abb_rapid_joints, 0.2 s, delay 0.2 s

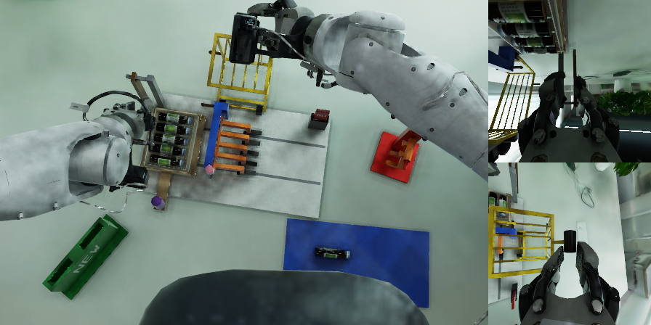R joints 5 -60 -8 -74 -46 -22 16, 617 -16 259, 52 63 -58, 81 -13 58, 21. L joints -13 -48 41 -99 147 -34 1, 514 210 106, 59 -10 -80, 15 99 -1, 15. Camera 183 5 1028, 24 0 -97, 0 -100 0
T_ROB_R: MoveAbsJ [5.0,-60.1,-8.1,-74.1,-45.5,-22.2,15.7], vmax, fine, tool0;
T_ROB_R: g_MoveTo 21.0;
T_ROB_L: MoveAbsJ [-12.6,-48.2,41.2,-99.4,147.4,-34.3,0.7], vmax, fine, tool0;
T_ROB_L: g_MoveTo 14.6;

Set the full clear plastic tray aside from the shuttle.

T_ROB_R: MoveAbsJ [5.7,-53.9,-7.7,-89.6,-43.4,-16.3,23.2], vmax, fine, tool0;
T_ROB_R: g_MoveTo 9.0;
T_ROB_L: MoveAbsJ [-15.1,-69.7,42.4,-72.7,136.4,-25.4,46.1], vmax, fine, tool0;
